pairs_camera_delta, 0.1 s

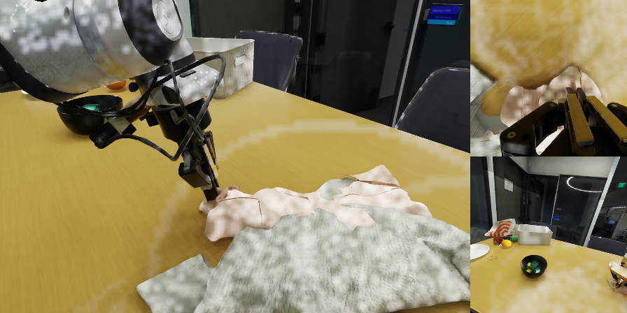R -38 57 527, 28 85 44, 11 -48 87, 9. Camera 338, -3 -88 -47

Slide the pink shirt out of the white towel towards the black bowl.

position x=-7 y=-16 z=+34 rotation rx=-1.0 ry=+0.4 rz=+0.0 grip=-9
